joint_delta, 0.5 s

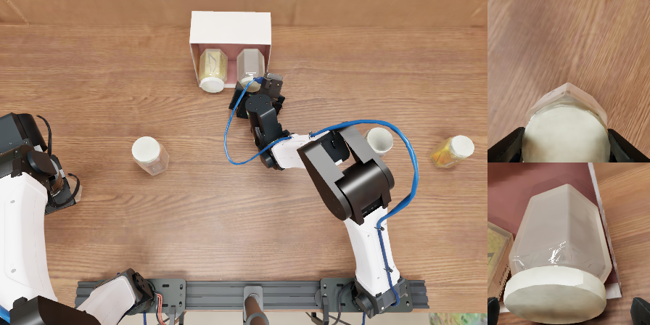R joints 32 135 68 43 21 31, 520 -4 38, 92 14 -37, 1 -94 -34, 87. L joints 27 76 56 -55 -20 -87, 211 426 140, 5 41 -91, 88 41 23, 54. Camera 63 35 791, 31 -2 -95, 0 -100 2

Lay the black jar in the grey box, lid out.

R531370407389514536501 L331419469594444382459
